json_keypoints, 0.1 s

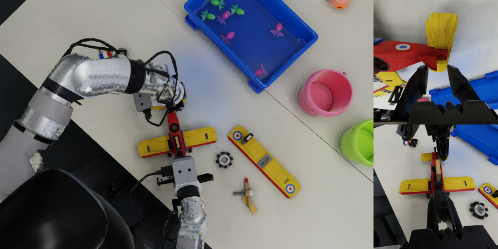R 207 -38 78, 48 66 -58, 80 -60 -2, 0. L 316 63 47, 16 -8 -98, 59 81 3, 35. Camera 192 -68 905, 10 8 -99, 65 -76 0
{"right": {"points": [149.6, -117.5, 147.2, 199.5, -32.4, 78.1, 215.5, -44.4, 77.7]}, "left": {"points": [296.8, 72.4, 165.5, 332.4, 85.2, 48.4, 300.1, 40.9, 46.6]}}

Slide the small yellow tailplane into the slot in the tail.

{"right": {"points": [149.5, -117.6, 146.9, 199.4, -32.4, 77.9, 215.4, -44.4, 77.6]}, "left": {"points": [297.8, 72.1, 165.6, 321.8, 68.5, 47.7, 309.8, 52.5, 47.4]}}
